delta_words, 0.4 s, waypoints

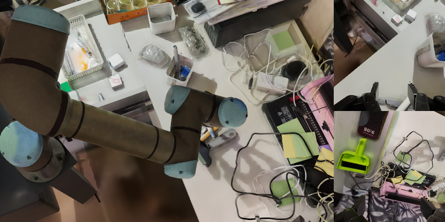R 326 938 26, 35 88 32, -65 -1 76, 88. L 75 1278 417, -28 91 30, 40 -17 90, 50. Camera 1371, 0 95 32, 100 0 0

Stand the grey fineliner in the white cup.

L right 65 near 48 tipnear 6 cw 30 tipleft 15 close 1
